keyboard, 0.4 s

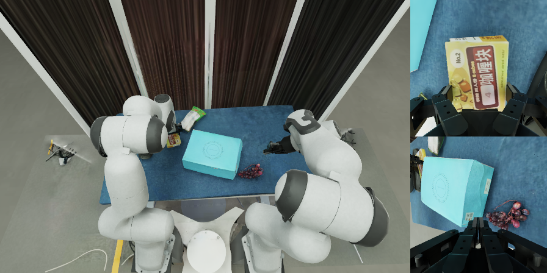R 296 951 510, -60 79 13, 80 60 0, 1. L -200 1106 702, 0 100 1, -97 1 -23, 70. Camera 1164, 0 85 53, 100 0 0

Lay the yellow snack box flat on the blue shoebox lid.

R> x1 L> d55 r62 s26 q16 x40
